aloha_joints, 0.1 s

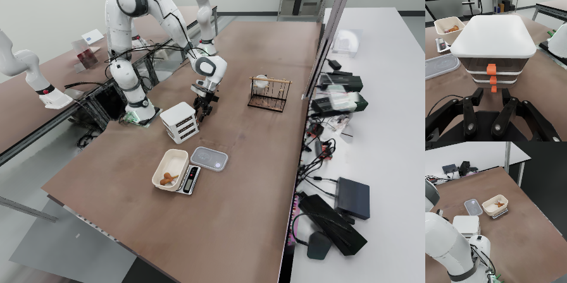R joints 51 24 -28 -130 -18 119 152, 396 51 47, -28 -58 -76, -90 44 -1, 47. Camera 880 -602 744, -34 56 -76, 91 41 -10
[0.890, 0.427, -0.490, -2.261, -0.307, 2.078, 2.650, 0.75]

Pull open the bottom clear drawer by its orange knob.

[0.893, 0.465, -0.498, -2.258, -0.267, 2.105, 2.641, 0.76]
